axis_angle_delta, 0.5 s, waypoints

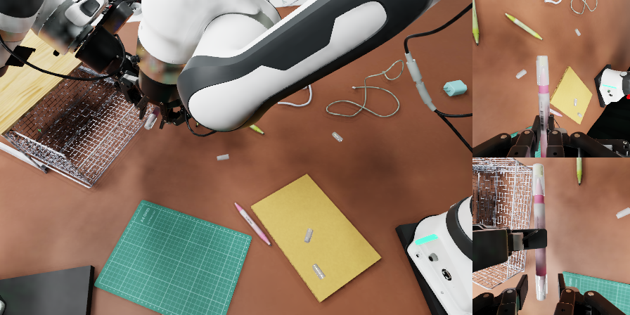R 275 71 248, 17 36 -92, -38 -83 -40, 40. L 329 57 247, -30 -64 -71, -30 -64 71, 12. Camera -133 -55 716, 53 -5 -85, -13 -99 -3

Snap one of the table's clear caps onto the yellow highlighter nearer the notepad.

right position: -0.7 -1.8 2.2; rotation: 0.04 0.43 -0.90 3.5; gripper: 4.0
left position: 0.0 0.0 0.0; rotation: -0.26 -0.64 -0.72 0.2; gripper: 0.0
